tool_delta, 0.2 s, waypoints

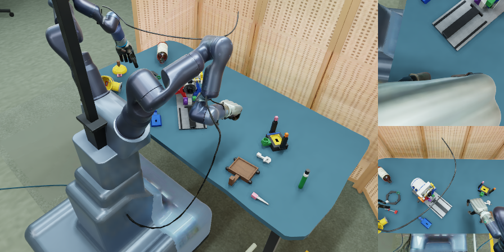R 142 848 926, -39 88 29, 59 -1 81, 34, tips -11 90 121, -27 118 148, -30 77 98, -43 78 81, -58 81 72. L -259 853 1339, 56 78 -29, -19 46 87, 63, tips -1 81 131, 14 131 150, 17 78 90, 32 83 76, 51 85 69. Camera 994, 1 69 72, 100 -1 0

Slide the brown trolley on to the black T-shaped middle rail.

R456464491500499502498r500500500 L506515490489505514497t500500500i500500500
